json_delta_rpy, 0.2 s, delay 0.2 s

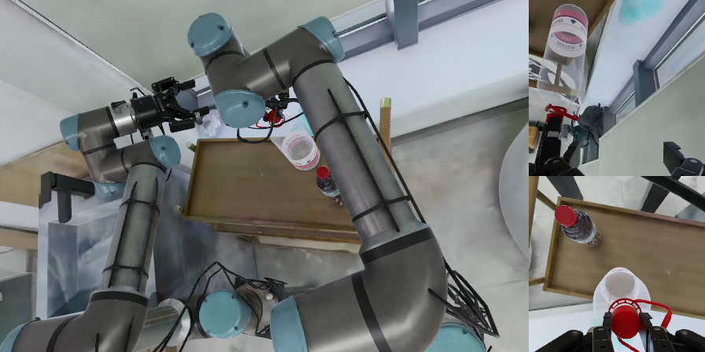R 485 138 587, -4 0 -100, -18 98 1, 32. L 519 308 644, 49 -71 -50, 82 57 0, 87. Camera 139 -187 1347, 23 39 -89, 11 -92 -37

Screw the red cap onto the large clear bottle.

{"right": {"position": {"x": 0.0, "y": 0.0, "z": -1.7}, "grip": 0.00}}
